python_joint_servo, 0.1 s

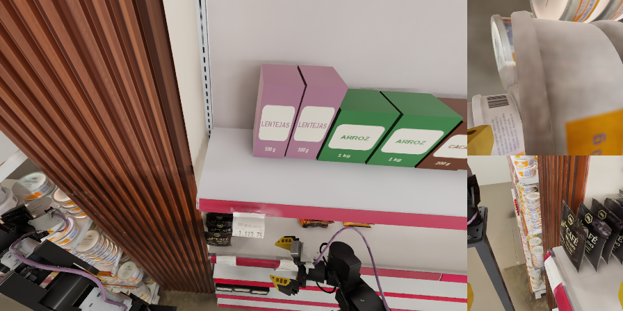R joints 24 33 22 -11 -50 -16, 149 -108 204, 24 94 -24, 97 -25 -2, 93. L joints 71 96 63 4 28 103, 226 740 192, 69 59 -42, -31 -28 -91, 74. Camera -56 29 852, 71 3 -71, 6 -100 3
right.servo_j([0.418, 0.575, 0.389, -0.198, -0.871, -0.283])
right.gripper.move(0.093)
left.servo_j([1.246, 1.673, 1.103, 0.073, 0.487, 1.801])
left.gripper.move(0.074)

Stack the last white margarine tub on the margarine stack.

right.gripper.move(0.094)
left.servo_j([1.232, 1.702, 1.258, -0.271, 0.430, 1.896])
left.gripper.move(0.075)
